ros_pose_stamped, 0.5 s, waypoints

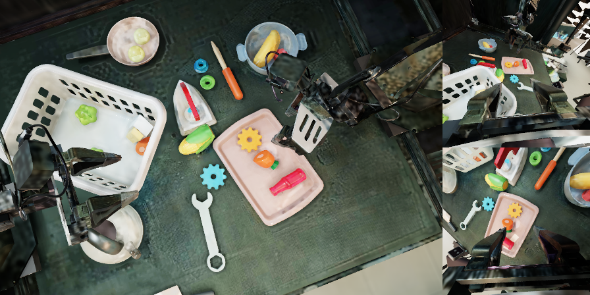R -4 -160 97, 15 44 -89, 62 -74 -26, 62. L -5 136 185, -1 -92 -38, -95 -11 30, 63. Camera -107 6 701, 17 -6 -98, -35 -94 0
right_pose: {position: {x: -0.0042, y: -0.1603, z: 0.0966}, orientation: {x: -0.922, y: -0.304, z: -0.143, w: 0.191}}
right_gripper: {position: 0.0622}
left_pose: {position: {x: -0.0050, y: 0.1361, z: 0.1855}, orientation: {x: 0.673, y: -0.489, z: 0.320, w: 0.453}}
left_gripper: {position: 0.0630}

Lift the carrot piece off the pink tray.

right_pose: {position: {x: -0.0273, y: -0.1470, z: 0.0874}, orientation: {x: -0.917, y: -0.311, z: -0.207, w: 0.139}}
right_gripper: {position: 0.0561}
